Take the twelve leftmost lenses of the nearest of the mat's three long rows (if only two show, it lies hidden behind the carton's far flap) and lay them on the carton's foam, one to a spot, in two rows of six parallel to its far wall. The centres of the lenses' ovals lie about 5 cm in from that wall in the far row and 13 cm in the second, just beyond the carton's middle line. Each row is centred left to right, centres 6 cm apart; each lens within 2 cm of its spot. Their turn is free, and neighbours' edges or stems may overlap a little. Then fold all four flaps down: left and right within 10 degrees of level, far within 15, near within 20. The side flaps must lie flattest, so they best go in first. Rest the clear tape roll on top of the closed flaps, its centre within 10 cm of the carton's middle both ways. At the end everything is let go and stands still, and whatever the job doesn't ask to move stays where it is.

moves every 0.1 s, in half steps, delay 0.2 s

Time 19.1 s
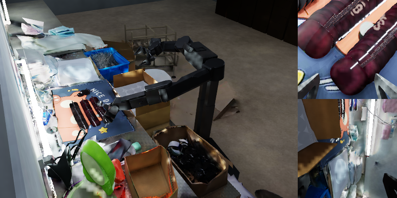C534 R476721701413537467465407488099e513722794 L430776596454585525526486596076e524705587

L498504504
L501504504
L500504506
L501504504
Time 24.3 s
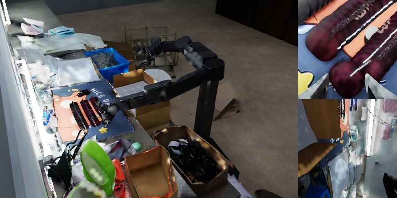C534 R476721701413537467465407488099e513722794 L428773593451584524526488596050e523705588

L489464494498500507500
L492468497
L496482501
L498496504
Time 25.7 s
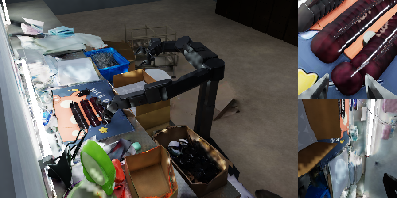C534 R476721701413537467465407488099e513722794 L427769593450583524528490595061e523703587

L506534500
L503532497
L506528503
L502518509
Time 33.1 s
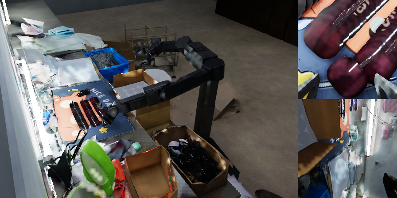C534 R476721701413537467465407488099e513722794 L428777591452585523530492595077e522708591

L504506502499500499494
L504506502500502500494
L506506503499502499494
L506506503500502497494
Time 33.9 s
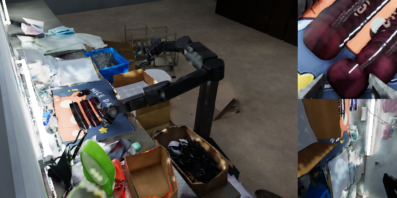C534 R476721701413537467465407488099e513722794 L428777591451585522529492595058e521709591

L504504502500502500494
L504504502499500499494
L504504499499500499495
L504504499499502499495
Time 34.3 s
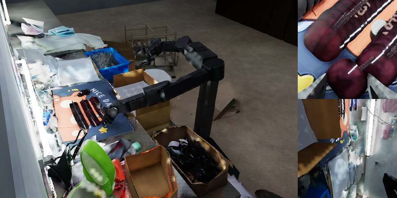C534 R476721701413537467465407488099e513722794 L427777592451584522529492595056e521709591

L504504499499502499507
L502504496
L502504496
L502504496
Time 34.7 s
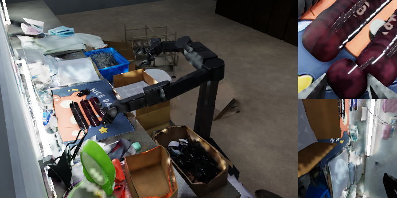C534 R476721701413537467465407488099e513722794 L428777592451584522530492595056e521708591

L502504496
L502502496
L502504496
L502504496
L502502496
L502502496
L502504496
L502502496
L502502496
L499490490499500501500
L496476484
L492462480500498506500
L484446477498496510500
L484444477498498510500
L477434486500500511500
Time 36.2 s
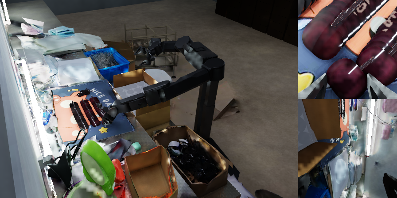C534 R476721701413537467465407488099e513722794 L429777590452585521529493595055e522708590

L479446495501500510500
L482460495500498508500
L485466495501498507500
L486466497501498507500
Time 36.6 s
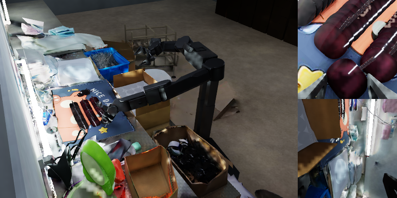C534 R476721701413537467465407488099e513722794 L428773589451585521530494595054e522706589

L483464496502498509500
L485464498501498507500
L500500500500500500500
L500500500500500500500
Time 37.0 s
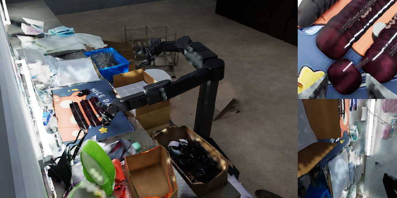C534 R476721701413537467465407488099e513722794 L427771588450584520530495595052e522705589

hold
hold
L500504500
hold
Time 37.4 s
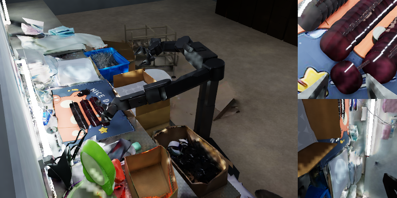C534 R476721701413537467465407488099e513722794 L426770588449584520530496595052e522704589

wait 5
L501506499507502507513
L506510497513504518513
L516528488512502513516
L522542491510504505510
L512532510507504502506
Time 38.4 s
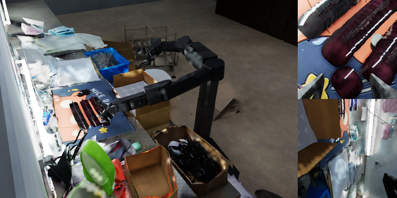C534 R476721701413537467465407488099e513722794 L427771586441577526531493595070e524706586

L504516510
L500500508
L501498513
L500498511
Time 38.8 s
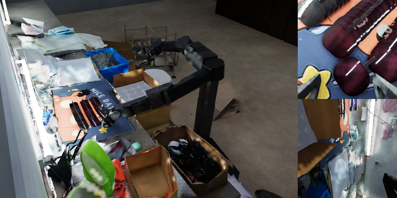C534 R476721701413537467465407488099e513722794 L428774586441576527531491595073e525708584

L501500510
L500500506
hold
hold
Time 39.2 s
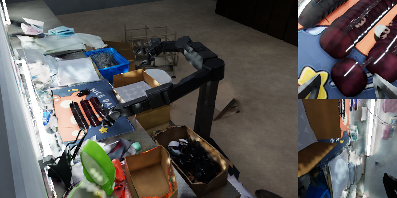C534 R476721701413537467465407488099e513722794 L428774587441576528532491594073e525708584

L498508504
L495518507
L496522501
L497528500
L499520496
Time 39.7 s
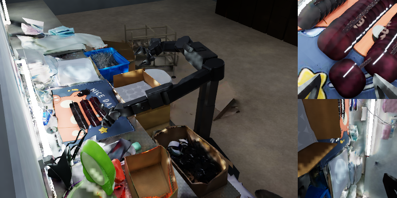C534 R476721701413537467465407488099e513722794 L427775588441575529533491594073e525709585

L499510493
L500508494
L500508497
L500508497
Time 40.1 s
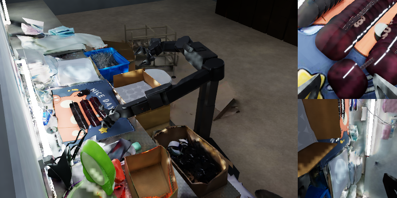C534 R476721701413537467465407488099e513722794 L427777588441575528533491594073e524710586

L500508497
L501508499
L501508499
L501508501
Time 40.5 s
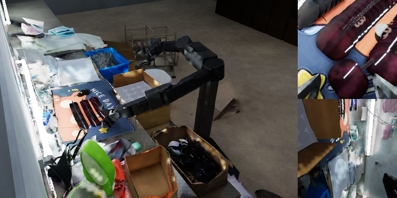C534 R476721701413537467465407488099e513722794 L427777587440575528532491594073e524710587

L501508501
L501508501
L503506503
L503506503
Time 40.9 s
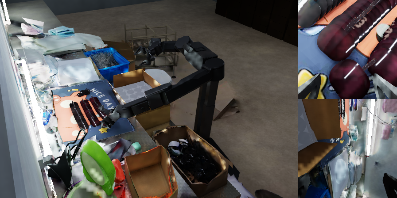C534 R476721701413537467465407488099e513722794 L427777587440575528532491594073e524710587

L503500503
L504492502
L508490500487504504500
L513490502474506507500
L515492505484506504500
L515498508496508498500
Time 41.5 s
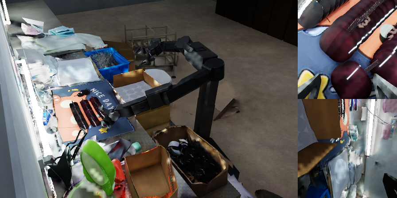C534 R476721701413537467465407488099e513722794 L426778587437575519530501595073e525709585

L504498496
L503500492
L502500490
L502500487
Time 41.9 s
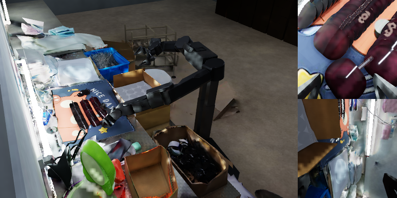C534 R476721701413537467465407488099e513722794 L428778589438576521534502594073e526707583

L502500487
L503500489
L503500489
L503500489
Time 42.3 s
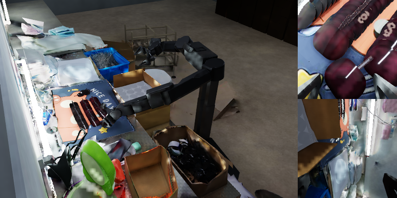C534 R476721701413537467465407488099e513722794 L428778589438575521534502594073e526707583

L503500489
L503500492
L502500490
L502500493
L502500490
L503500492
L502500493
L503500494
L503500494
L502500496
L500500494
L502500496
L502500496
L502500496
L502500496
L502500496
L502500496
L502504496
L500506494
L502506496
L502506496
L502506496
L502506496
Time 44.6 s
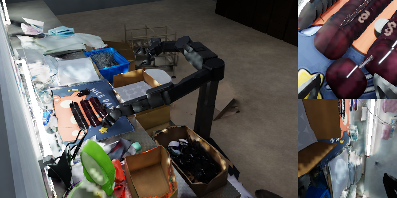C534 R476721701413537467465407488099e513722794 L428777588438576520534503594074e526706583

L502506496
L502506496
L502506496
L502506496
L500506497
L502506496
L502506496
L502506496
L502506496
L500492497500498497500
L500476497500496494500
L496470501502496487500
L487466509504498483500
L474474513503496494500
L466482528506498503500
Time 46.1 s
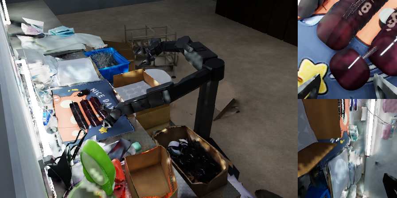C534 R476721701413537467465407488099e513722794 L431778584449585516532501595074e525706584

L479488536508502503500
L480490529508500506500
L485486530508502506500
L485486530508502506500
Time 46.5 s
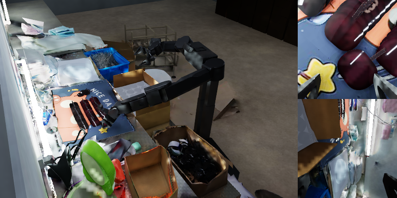C534 R476721701413537467465407488099e513722794 L429777584450585514531502595074e523706588

L485486530508502506500
L485486530507502505500
L487488528506502503500
L489490521
L494494511
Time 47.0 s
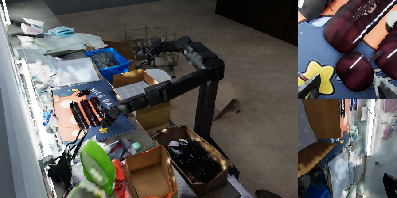C534 R476721701413537467465407488099e513722794 L428776586449584516531501595074e523706588

L497496500
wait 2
L499506501500498500500
L497516503499496499500
L500522506
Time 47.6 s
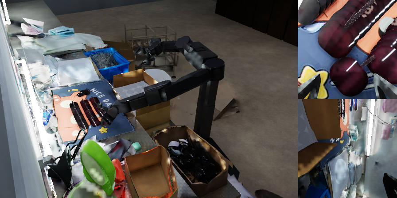C534 R476721701413537467465407488099e513722794 L427775587448584517531500595074e522707589

L501528507
L504522502
L502512496
L506510500500500497495
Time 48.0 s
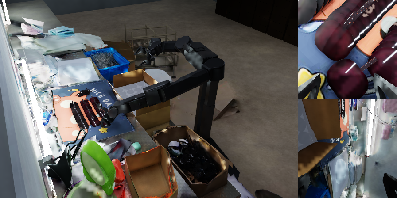C534 R476721701413537467465407488099e513722794 L426778588448584516530500595074e521708591

L504512499500500497495
L504510502499500499494
L503510500499500499494
L507510505500504497494
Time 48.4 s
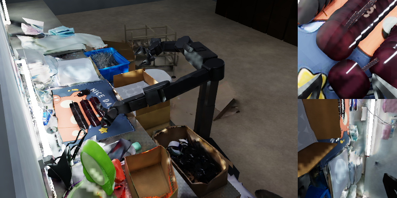C534 R476721701413537467465407488099e513722794 L426778587448584515528500596068e521709592

L506510500499500499494
L506510500499500499494
L506508503500502497494
L509508498500502497494
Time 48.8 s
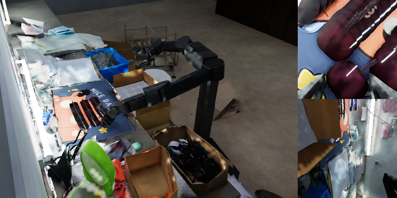C534 R476721701413537467465407488099e513722794 L426778587448584516529500596058e521709592

L506508500500500497494
L506508500499500499495
L506508500499502499495
L507506505501502499507
